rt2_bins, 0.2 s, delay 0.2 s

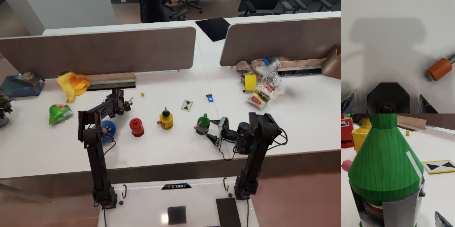R 332 -209 51, 52 85 -14, 85 -52 0, 87. L 510 313 16, 46 21 -87, 42 -91 0, 59. Camera -153 14 913, 57 -2 -82, -6 -100 -2

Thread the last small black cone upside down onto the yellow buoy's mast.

0 128 128 128 128 128 128 1 128 129 128 128 127 129 206
